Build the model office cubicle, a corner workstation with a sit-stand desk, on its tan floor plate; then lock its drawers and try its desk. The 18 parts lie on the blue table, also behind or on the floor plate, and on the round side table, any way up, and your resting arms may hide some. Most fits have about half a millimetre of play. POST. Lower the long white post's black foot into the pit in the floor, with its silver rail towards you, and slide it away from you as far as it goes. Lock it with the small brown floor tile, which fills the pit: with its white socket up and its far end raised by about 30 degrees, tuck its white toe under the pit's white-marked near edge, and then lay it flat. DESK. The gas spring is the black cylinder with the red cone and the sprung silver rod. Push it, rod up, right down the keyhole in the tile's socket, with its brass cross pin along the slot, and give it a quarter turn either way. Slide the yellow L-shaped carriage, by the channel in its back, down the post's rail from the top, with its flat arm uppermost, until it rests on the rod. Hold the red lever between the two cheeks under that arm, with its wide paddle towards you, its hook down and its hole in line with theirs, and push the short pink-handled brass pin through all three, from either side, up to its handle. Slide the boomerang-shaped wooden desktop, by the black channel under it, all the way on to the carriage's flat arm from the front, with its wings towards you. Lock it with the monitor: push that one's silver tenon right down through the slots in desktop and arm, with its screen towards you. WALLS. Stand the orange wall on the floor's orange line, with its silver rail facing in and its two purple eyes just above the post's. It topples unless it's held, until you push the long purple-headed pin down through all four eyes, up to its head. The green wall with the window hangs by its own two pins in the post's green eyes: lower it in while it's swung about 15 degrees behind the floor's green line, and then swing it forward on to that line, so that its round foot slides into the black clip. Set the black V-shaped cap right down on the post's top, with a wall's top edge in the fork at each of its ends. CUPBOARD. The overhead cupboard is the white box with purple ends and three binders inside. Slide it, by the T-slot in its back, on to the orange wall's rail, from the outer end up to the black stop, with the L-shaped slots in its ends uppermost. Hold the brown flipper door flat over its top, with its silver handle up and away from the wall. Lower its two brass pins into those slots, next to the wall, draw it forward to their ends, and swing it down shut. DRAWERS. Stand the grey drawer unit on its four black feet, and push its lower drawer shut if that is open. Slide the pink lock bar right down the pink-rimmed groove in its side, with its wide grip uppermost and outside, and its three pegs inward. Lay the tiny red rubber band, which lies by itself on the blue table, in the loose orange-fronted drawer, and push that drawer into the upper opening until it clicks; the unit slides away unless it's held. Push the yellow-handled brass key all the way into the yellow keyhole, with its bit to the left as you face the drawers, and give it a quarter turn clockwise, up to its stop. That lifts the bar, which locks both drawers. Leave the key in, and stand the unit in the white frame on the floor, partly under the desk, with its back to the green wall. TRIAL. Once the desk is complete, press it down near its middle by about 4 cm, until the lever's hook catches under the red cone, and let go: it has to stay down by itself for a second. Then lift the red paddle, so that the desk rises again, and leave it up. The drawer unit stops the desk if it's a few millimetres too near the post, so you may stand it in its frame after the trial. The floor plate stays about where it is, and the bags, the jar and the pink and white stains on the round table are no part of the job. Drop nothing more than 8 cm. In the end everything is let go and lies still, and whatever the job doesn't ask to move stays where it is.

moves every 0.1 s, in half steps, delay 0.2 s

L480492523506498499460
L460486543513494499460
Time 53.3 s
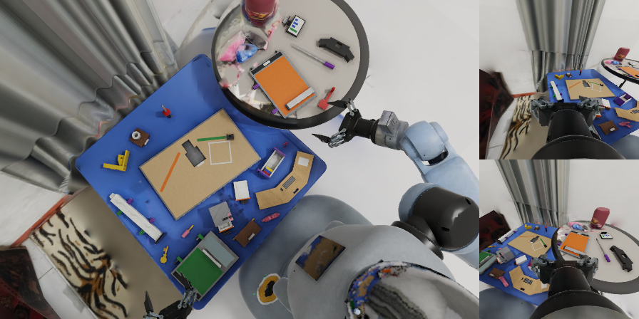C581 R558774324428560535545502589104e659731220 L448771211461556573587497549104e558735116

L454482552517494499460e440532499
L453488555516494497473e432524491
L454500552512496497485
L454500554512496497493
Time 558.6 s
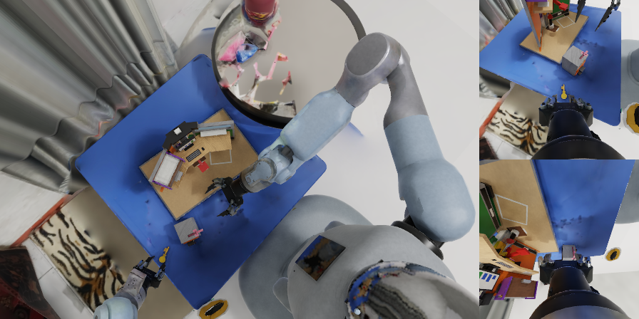C581 R478805261438571467547500412078e580700337 L435822218516591537590502457038e456703122

L506524480495496498500
L509524481494498496500
L507526481494498496500
L508526483495496498500
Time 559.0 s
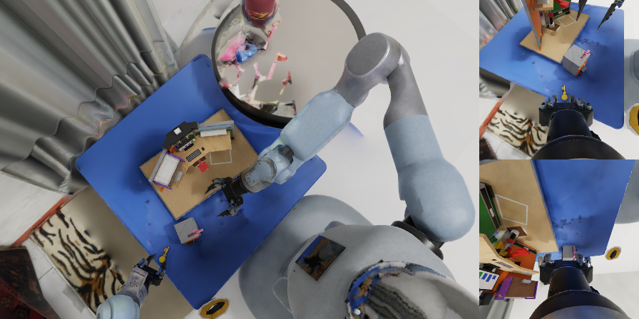C581 R478805261438571467547500412078e580700337 L436825219516592537590502457038e456704123

L505520482495496498462
L508518479495498498462
L508516479497498497474
L506516480497496497493
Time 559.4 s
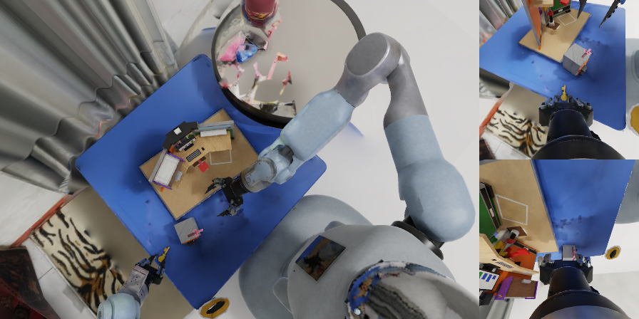C581 R478805261438571467547500412078e580700337 L436826219516592537590502457017e456706124

L505516478494496496500
L504516476494496496500
L503514479495496498500
L504514480495498498500
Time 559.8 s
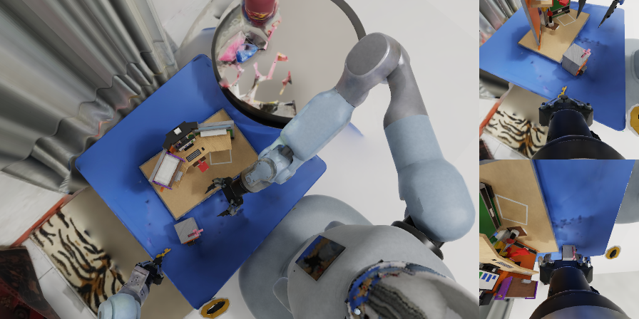C581 R478805261438571467547500412078e580700337 L436827219516591537590502457000e456706124

L506514480495498498500
L506514480495496498500
L504514480495496498500
L506514480495498498500
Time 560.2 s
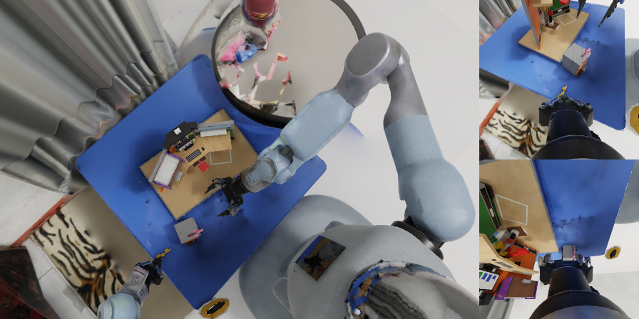C581 R478805261438571467547500412078e580700337 L436827219516591537590502457000e456706124

L506514480495498498500
L506514480494498496500
L508514479494496496500
L504514480495496498500
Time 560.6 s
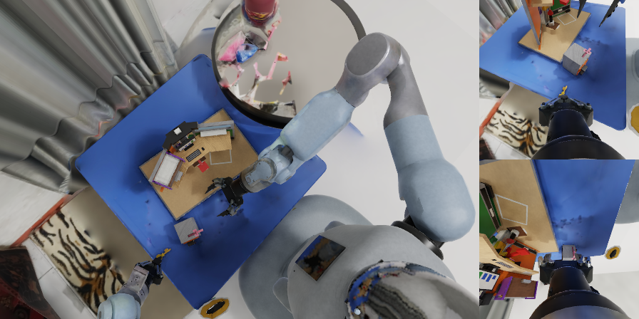C581 R478805261438571467547500412078e580700337 L436826219516592537590502457000e456706124

L506514480
L506514480
L506514480
L506516480
L503508488497498499500
L500500496500500500500
L502502495
L502508486
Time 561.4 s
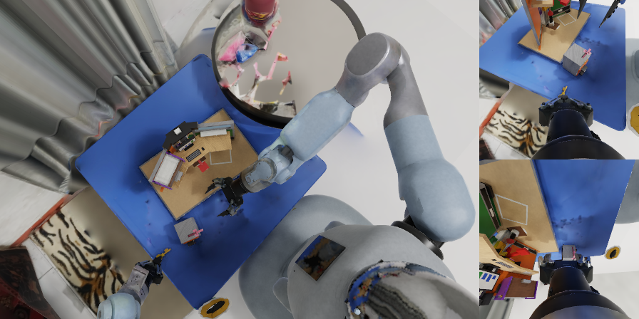C581 R478805261438571467547500412078e580700337 L436826220516592537590502457000e456706124

L504512480495496498500
L504514480495496498500
L504514480495498498500
L504514480495498498500
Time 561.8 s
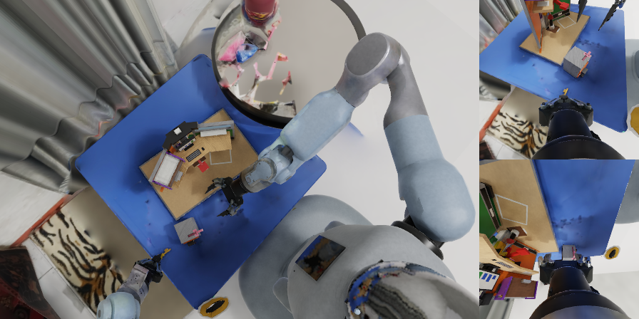C581 R478805261438571467547500412078e580700337 L436825221515591538590503456000e456706124

L504514480495496498500
L504514480495496498500
L504514480495498498500
L506512480494498496500
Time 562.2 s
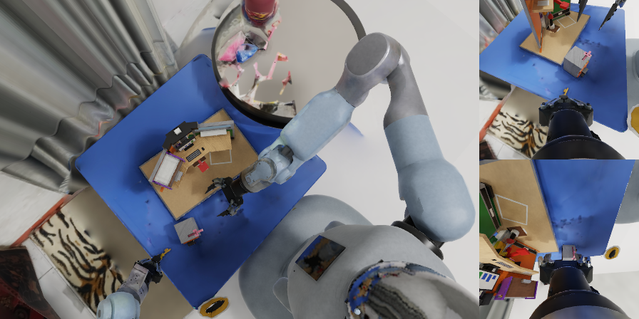C581 R478805261438571467547500412078e580700337 L435825221515591538590504456000e456706124

L506512480496496495500
L502514481497496497500
L502516479
L503516479495496498500
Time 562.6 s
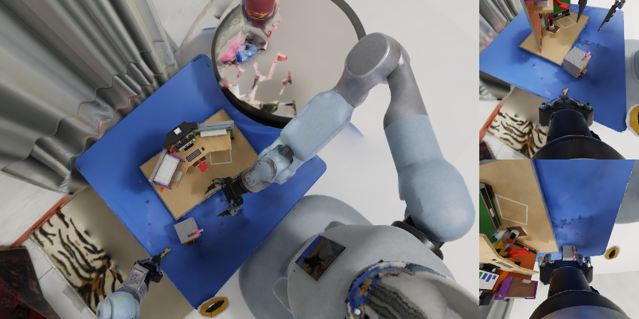C581 R478805261438571467547500412078e580700337 L436825221516591538590503456000e456706124

L503516479495496498538
L506514480495498498538
L506514480495498498531
L506514480495496498512
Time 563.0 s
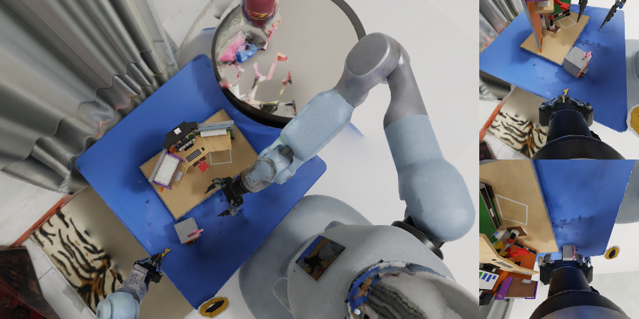C581 R478805261438571467547500412078e580700337 L435825221516591539590503456017e456706124

L506514480495496498500
L506514480495498498500
L505514478495498498500
L505514478494496496500
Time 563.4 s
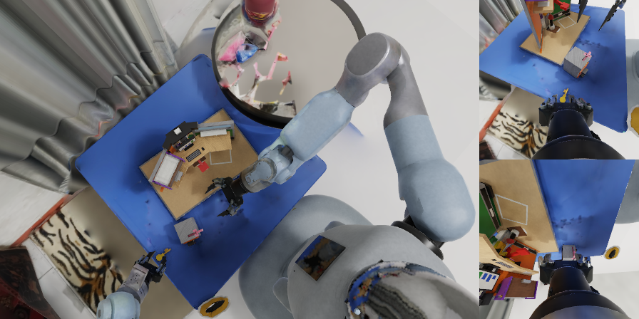C581 R478805261438571467547500412078e580700337 L435825222515591538590504456038e456706124

L504514480494496496500
L504514480495498498500
L502514481
L504514480
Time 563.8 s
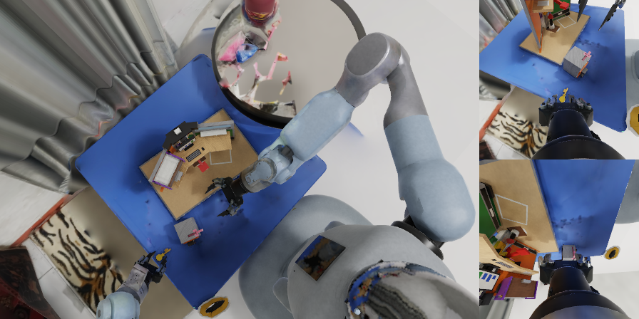C581 R478805261438571467547500412078e580700337 L435825221516591538590503456038e456706124

L504514480497496497500
L504514480497496497500
L505516478495496498500
L503516479495496498500
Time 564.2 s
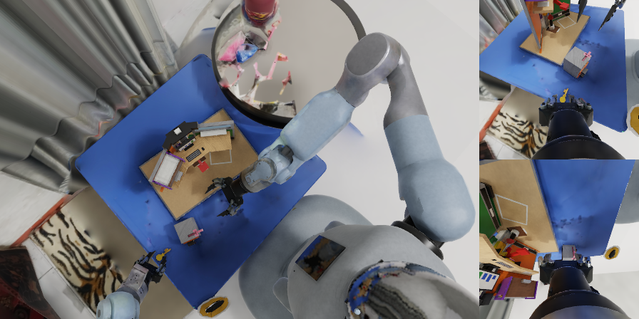C581 R478805261438571467547500412078e580700337 L436825222516591538590503456038e456706124

L505514478495498498500
L505514478495498498500
L505514478494496496500
L506514480494496496500
L504514480495496498500
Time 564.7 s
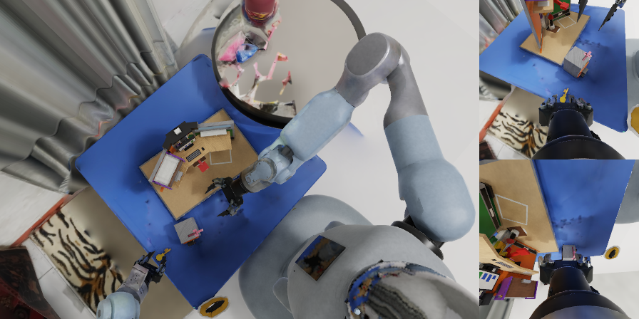C581 R478805261438571467547500412078e580700337 L435825221515591538590503456038e456706124

L502514481
L504514480
L504514480
L504514480
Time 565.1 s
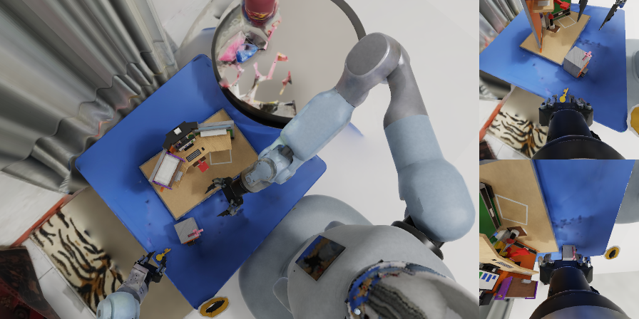C581 R478805261438571467547500412078e580700337 L435825221515591538590503456038e456705124

L500490476497498497500
L496466473497500499500
L494472468496498500500
L503492468494496496500
L508506465493496494500
L505506467494496496500
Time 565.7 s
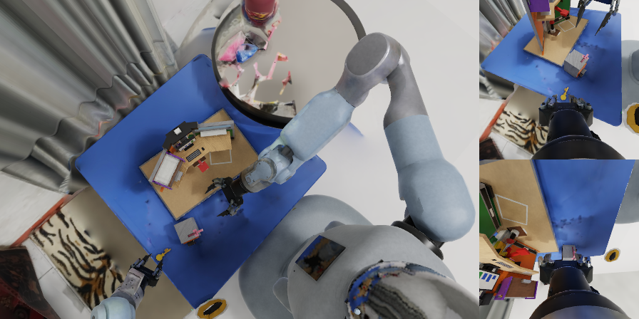C581 R478805261438571467547500412078e580700337 L434819220515591539590504456038e456701122

L504506470494496496500
L506508469494496496500
L506508469494496496500
L506508469494496496500
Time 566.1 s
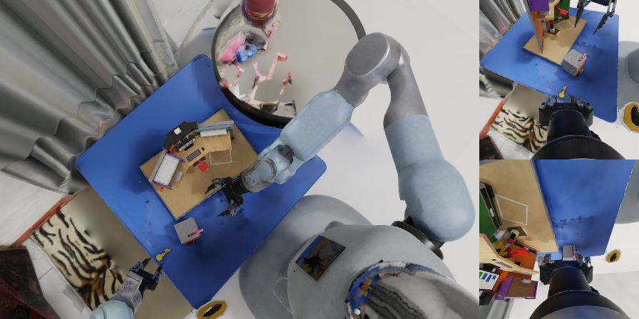C581 R478805261438571467547500412078e580700337 L434817217516591537590502456038e457699120

L506510475495496498500
L506512480495496498500
L507512481497496497500
L506512480497496497500
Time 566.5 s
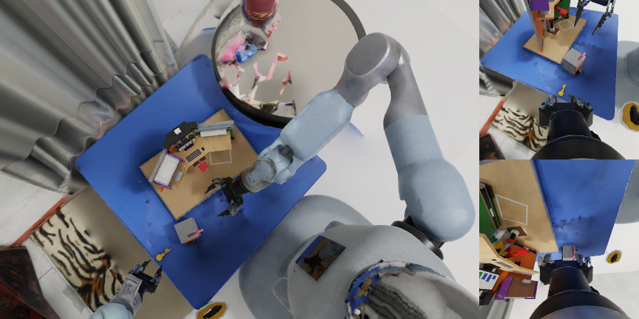C581 R478805261438571467547500412078e580700337 L434816215516592537590502457038e457698120

L505514478495498498500
L504514480494498496500
L505514482494496496500
L503512483495496498500
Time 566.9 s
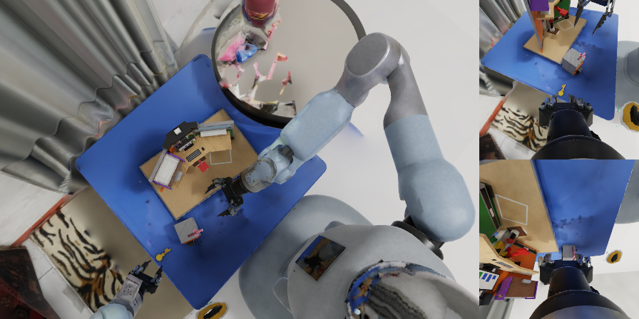C581 R478805261438571467547500412078e580700337 L434816215516592537590502457038e457698119

L503512483
L503512483
L502512481
L502512481
L502512481
L503512483
L503512483
L504510485
L504510485
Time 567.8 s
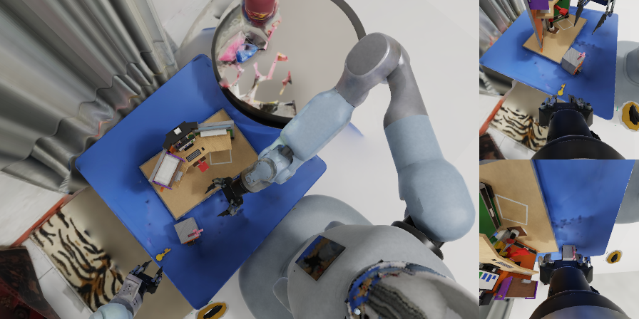C581 R478805261438571467547500412078e580700337 L434817215516592536590501457038e457698120

L504510485
L504510485
L504510485
L499508489
L499504494
hold
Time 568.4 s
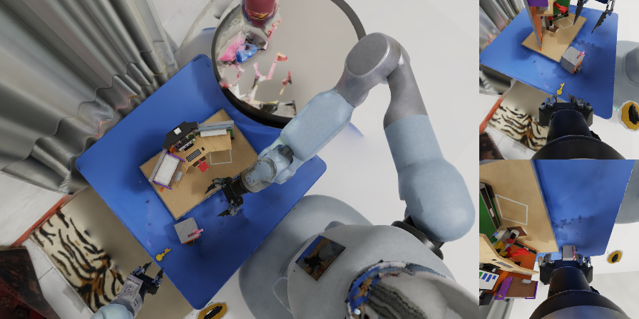C581 R478805261438571467547500412078e580700337 L435818213517592535591500458038e457698120

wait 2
L498502501500514500500
L494502505500528500500
L486500513502532499500
L483498512502530499500
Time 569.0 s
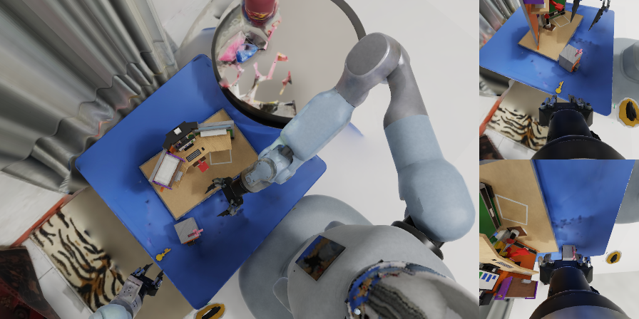C581 R478805261438571467547500412078e580700337 L435818212519592533587499451038e457699120

L485498507501516502500
L488498508501518502500
L491500509500528500500
L490500511500518500500
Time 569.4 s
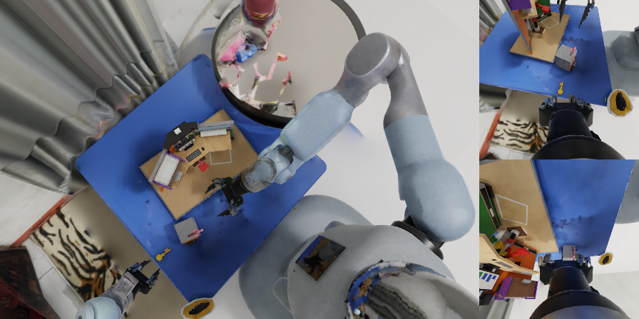C581 R478805261438571467547500412078e580700337 L433818214525592530577500436038e455703124

L487500510500520500500
L490500507500530500500
L490498511503518501500
L494498505
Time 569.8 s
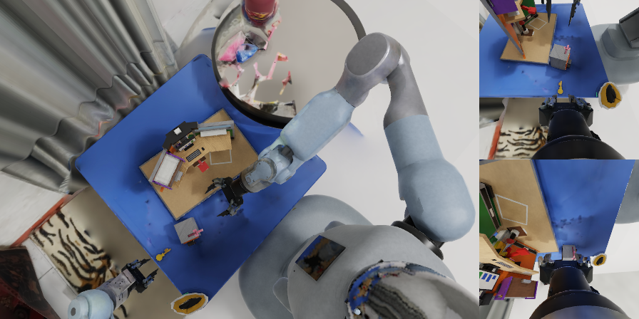C581 R478805261438571467547500412078e580700337 L432818215530592524564499423038e453706128

hold
hold
L504516505
L508530507
L512532508
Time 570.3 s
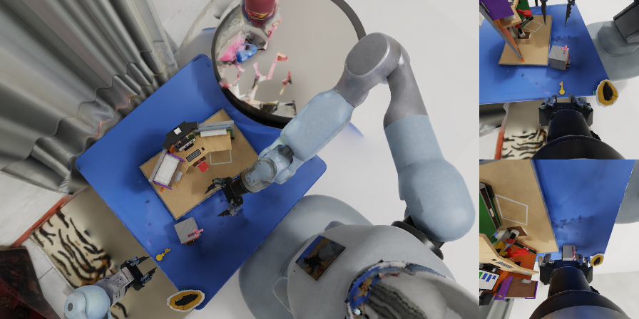C581 R478805261438571467547500412078e580700337 L431818216531592524561500420038e452708131

L511526506
L507522506
L509520505
L507516506
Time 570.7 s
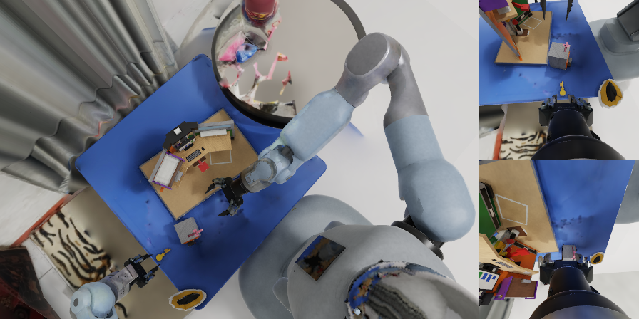C581 R478805261438571467547500412078e580700337 L432823217531592524561500420038e452710132

L506514504
L503508503
L505508502
L506512504
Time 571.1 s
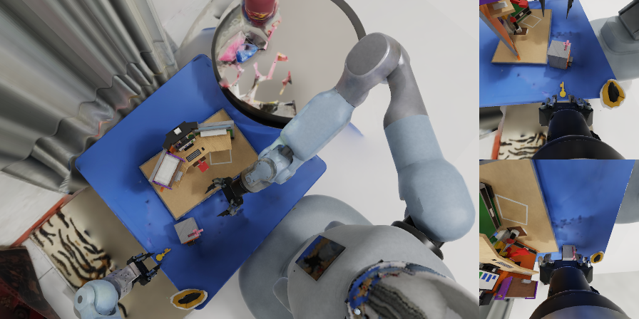C581 R478805261438571467547500412078e580700337 L433826218531592524560500420038e452712133

L506514504
L503508501499500498463
L501502502499500498463
L503500501500500500474
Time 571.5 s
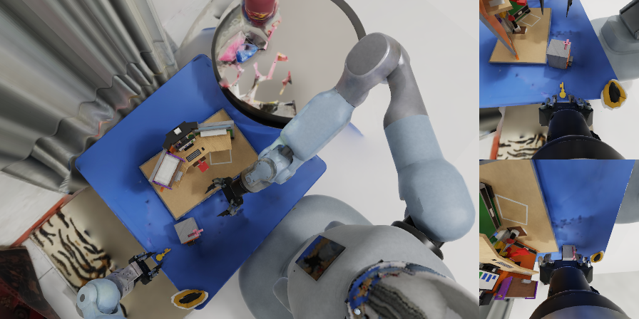C581 R478805261438571467547500412078e580700337 L434828218531592524560500420032e452713134

L502500504500500500482
L503500501500500500482
L500500500500500500482
hold
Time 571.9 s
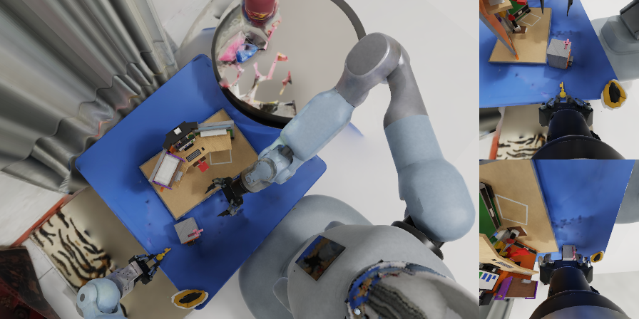C581 R478805261438571467547500412078e580700337 L434828218531592524561500420019e452713134

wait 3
R504486505488504492460 L501472502
R510472508476506482460 L501444502
R505468520477506484460 L498426514508508503490
R502470519482506489470 L499426527515514504490
R508478516483506488482 L501430530515514504490
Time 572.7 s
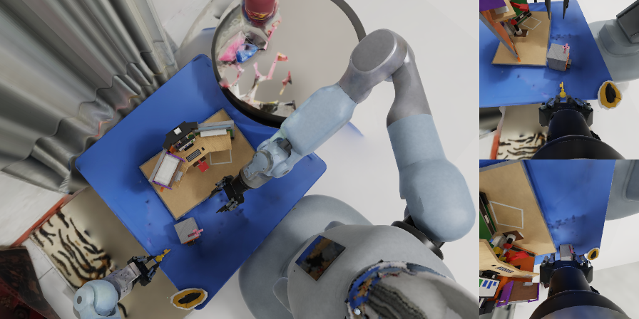C581 R480802261443572461544487411043e583698338 L434822218531592524560500420019e452710132

R506474513483504488492 L510436537516514506490
R506474513483504488500 L521440545518514505490
R505474515483504488500 L529444548517514503490
R505474515482504489500 L533450549517514503490
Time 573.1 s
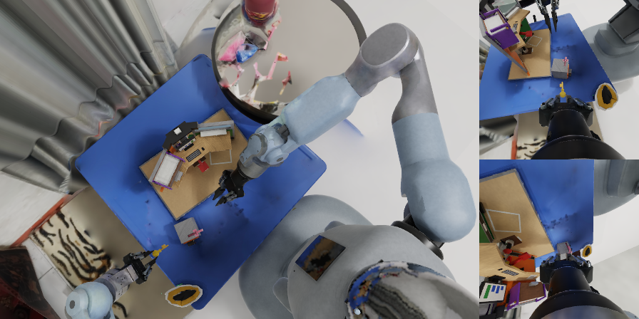C581 R482797263448571452540471413020e586694339 L435809224531590530552511415019e452705129

R503474516482506489500e521498502 L539454551517514503490e506504493
R506476517483506488500 L542456549515514504490e506508495
R508476512483506488500 L548462551515512504490
R508476512483504486500 L553466553517512503490
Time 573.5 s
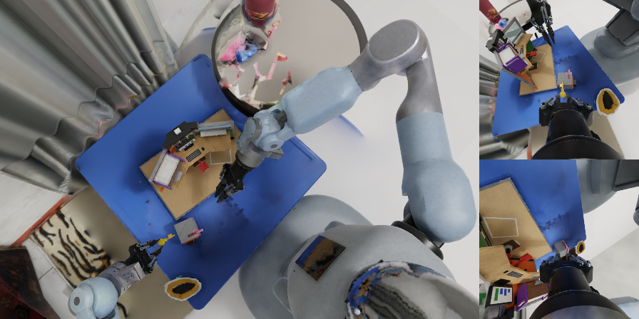C581 R484792265453569445535457416020e589693339 L441800233532587537545520413019e453704127

R505472515481504487500 L554468550516514501490
R504474518482506489500 L555470547514514502490
R506476517483506488500 L555472547514512502490
R506476513483506488500 L557472548516512501490
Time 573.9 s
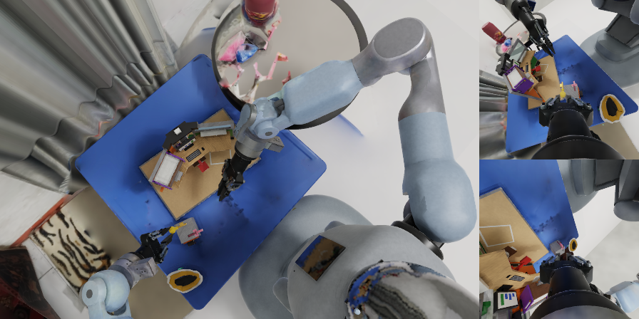C581 R486786266459565436526441423020e591691339 L451792243533583544536532412019e453705127

R504474514483506488500 L560474545516514501490
R507476515483504488500 L563478541516514501490
R504478514484504490500e487476501 L557480538514512502490e505526506
R501486513490504493500e485472500 L542486525510510502490e506524504
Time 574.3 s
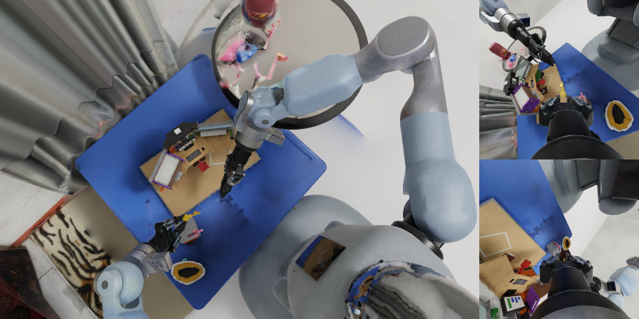C581 R488782268463560429518430431020e592690339 L462787253536579550528542414019e453707129

R504492509493502494500 L537488518511510499490
R504490505490502493500 L531490514511508499490
R503492505490502493500 L530492513509508500490
R503492505493502494500e482474499 L527494510507506501490
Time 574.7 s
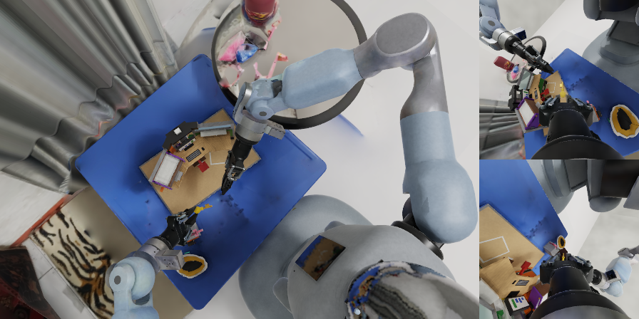C581 R489778269464556425512423437020e590686340 L470785258539575554521549416019e454710129

R502494504496502495500e478468499 L524494509506506499490
R503496505498500496500 L520496506504504500490
R502496504497500497500 L516498506504504500490
R502496504 L516498506
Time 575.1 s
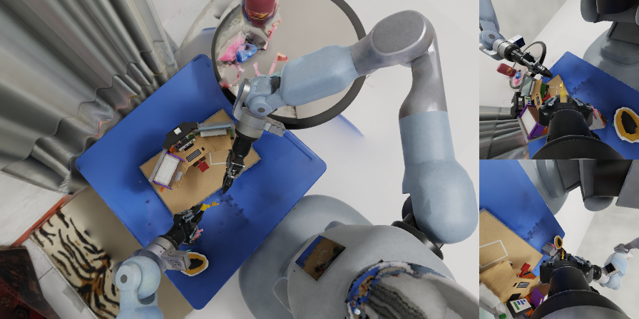C581 R489777270465553423509420441020e588683340 L474783260540573556518553417019e454711129

R501496502497502497500e481476498 L514498507503504501490
R503496501e477472497 L516496506504504500490
R502500504499500498500 L512496503
L507500501
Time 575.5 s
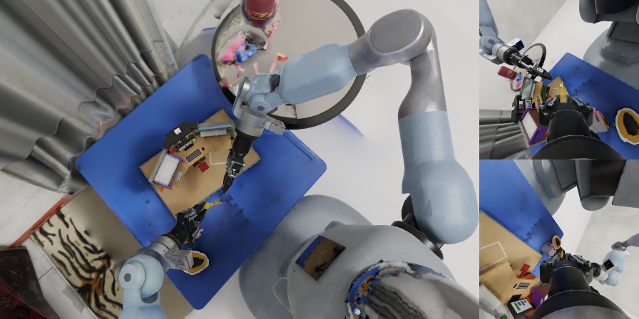C581 R490776270466552422507418443020e586681339 L476783261541572556516555418019e454712130

hold
hold
hold
R492508484
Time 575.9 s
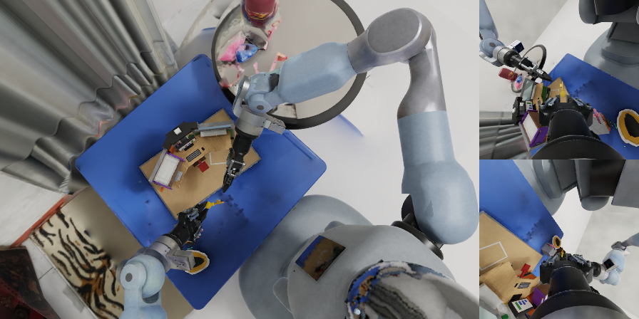C581 R490776270466552422507418443020e584679339 L477783261542571557515556419019e454712130

R487516471501502497500
R487516466
R491508476501500497500e472490495
R493508481e472488495
R493510485
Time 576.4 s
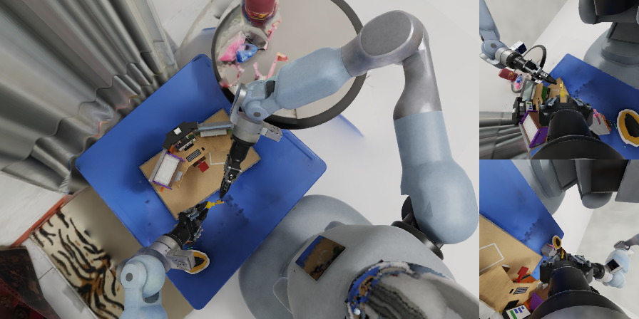C581 R488778267466552422505418443020e582680339 L477783261542571557515556419019e454712130

R496510486
R496508486
R495506489
R496504491e483492497
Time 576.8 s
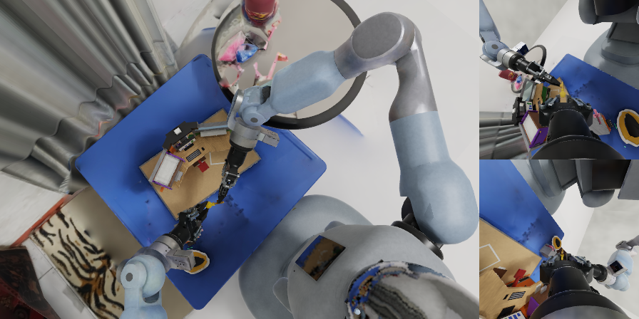C581 R486780263466553422504418442020e577679338 L478783261542571557515556419019e454712130

R497504493e480490496
R497506493
R495504494
R497502497500500500480
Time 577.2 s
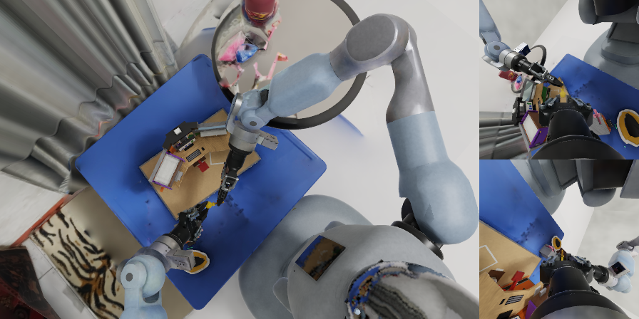C581 R486781261466553422504418443020e574679337 L478783261542571557515556419019e454712130

R499502498500500500480
R499500498500500500489
R499498498498500501495
R499498498499500503495
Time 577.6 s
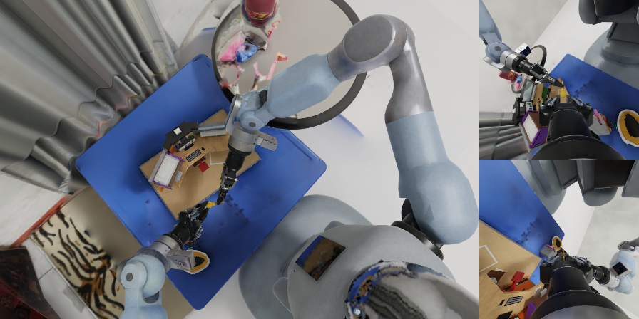C581 R485782261466553422504419442006e573679337 L478783261542571557515556419019e454712130

R498498496499500503495
hold
hold
hold
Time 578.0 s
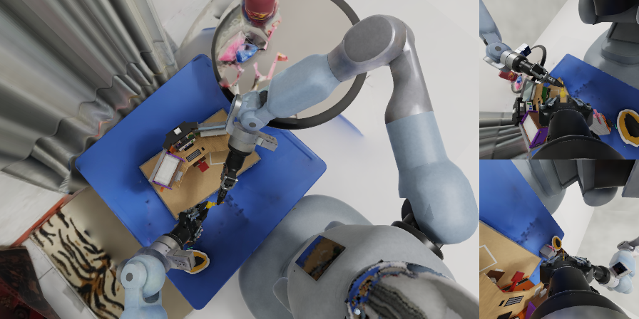C581 R485782261466553422504418442006e573679337 L478783261542571557515556419019e454712130

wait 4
L500500500500500500514
L500500500500500500511
L500500500500500500508
R503506505
R502504504
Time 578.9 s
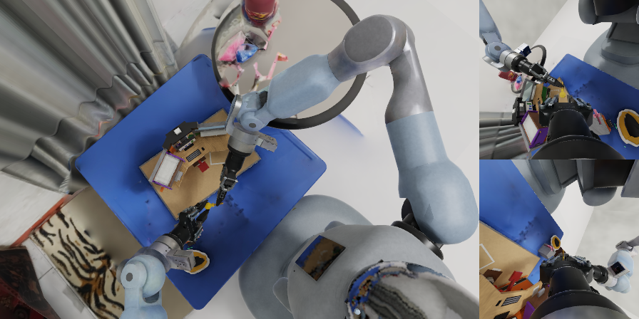C581 R485781260466552422505418443006e574679337 L478783261542571557515556419028e454712129

R502504504
R502504504
R502504504 L479466474
R502504504 L461434448
R502504504 L461452463
L486484489
